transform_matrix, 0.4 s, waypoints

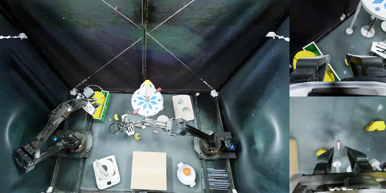R 110 106 43, -2 8 -100, 93 36 0, 35. L 212 295 285, 48 -49 -73, -71 -70 1, 31. Camera -204 -2 1250, 43 0 -90, 1 -100 1
right matrix: -0.364 0.931 -0.025 0.110 0.928 0.364 0.077 0.106 0.080 0.005 -0.997 0.043; gripper: 0.035
left matrix: 0.517 -0.710 0.478 0.212 -0.510 -0.704 -0.494 0.295 0.688 0.012 -0.726 0.285; gripper: 0.031

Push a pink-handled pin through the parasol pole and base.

right matrix: -0.378 0.925 -0.028 0.107 0.923 0.379 0.066 0.103 0.071 -0.001 -0.997 0.005; gripper: 0.034
left matrix: 0.521 -0.710 0.473 0.213 -0.514 -0.704 -0.491 0.294 0.681 0.013 -0.732 0.282; gripper: 0.032
